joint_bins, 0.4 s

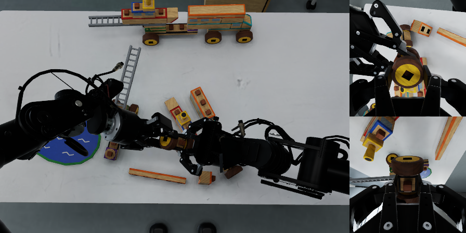R joints 62 -31 11 105 -117 33 1, 330 11 148, 26 66 -71, -96 26 -11, 32. L joints -103 27 41 -85 -13 -37 3, 333 39 168, -7 -70 -71, -28 69 -66, 52. Camera 166 21 1005, 26 0 -97, -1 -100 0

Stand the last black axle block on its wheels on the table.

127 128 128 129 128 129 126 0 128 128 128 128 128 128 128 49
